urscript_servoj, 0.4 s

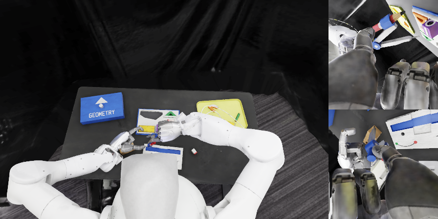R joints 104 -38 -36 96 -139 -48 16, 390 9 193, 28 56 -78, 26 -83 -50, 13, tips -41 -86 195, -40 -105 195, -22 -77 99, -3 -78 93, 16 -85 82. L joints 89 -61 -44 109 -43 -39 23, 382 89 139, 7 -90 -43, 99 12 -10, 81, tips -60 48 200, -62 143 198, -28 75 100, -8 77 94, 9 86 86. Camera 78 -28 1154, 43 -1 -90, -1 -100 0
servoj([1.8165, -0.6626, -0.6334, 1.6712, -2.4221, -0.8399, 0.2837]) # right
rq_move(219) # right
set_thumb([-0.041, -0.086, 0.195]) # right
set_index([-0.040, -0.105, 0.195]) # right
set_middle([-0.022, -0.077, 0.099]) # right
set_ring([-0.003, -0.078, 0.093]) # right
set_little([0.016, -0.085, 0.082]) # right
servoj([1.5531, -1.0593, -0.7714, 1.9111, -0.7428, -0.6749, 0.3954]) # left
rq_move(39) # left
set_thumb([-0.060, 0.048, 0.200]) # left
set_index([-0.062, 0.143, 0.198]) # left
set_middle([-0.028, 0.075, 0.100]) # left
set_ring([-0.008, 0.077, 0.094]) # left
set_little([0.009, 0.086, 0.086]) # left

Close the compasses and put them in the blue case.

servoj([1.7925, -0.6838, -0.6096, 1.6698, -2.4108, -0.8405, 0.2660]) # right
rq_move(255) # right
set_thumb([-0.041, -0.085, 0.195]) # right
servoj([1.5136, -1.0765, -0.7218, 1.9120, -0.7728, -0.6610, 0.3735]) # left
rq_move(34) # left
set_thumb([-0.060, 0.049, 0.200]) # left
set_index([-0.062, 0.142, 0.198]) # left
